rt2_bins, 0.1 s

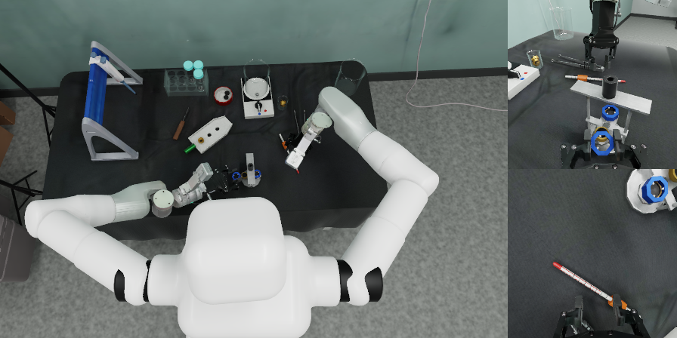R 454 -157 53, -9 28 -96, 47 86 20, 38. L 353 46 75, 46 -83 -31, -88 -48 0, 27. Camera -42 -16 1229, 34 0 -94, 0 -100 0

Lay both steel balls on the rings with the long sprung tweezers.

0 135 122 127 119 122 147 116 128 126 128 128 128 128 195
